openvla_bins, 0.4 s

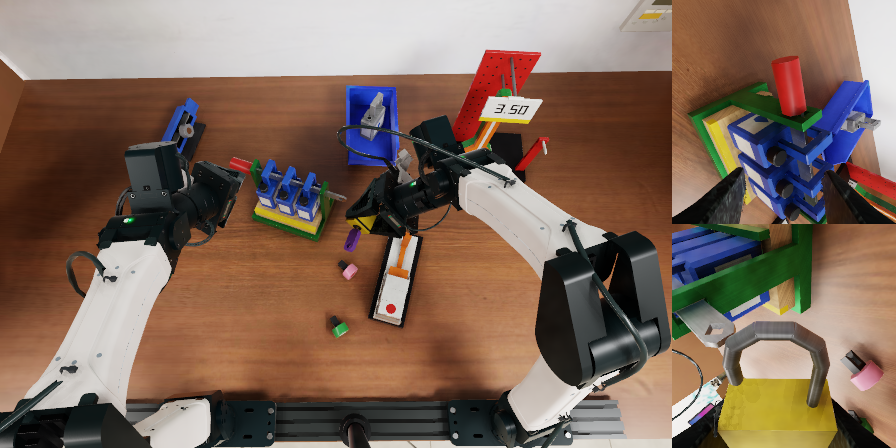R 44 -9 727, -76 30 58, 63 56 53, 44. L -176 -65 700, 30 -34 89, 43 -79 -44, 42. Camera 790, -1 -37 -93

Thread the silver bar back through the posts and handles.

123 123 124 127 126 134 84 164 167 96 155 106 223 125
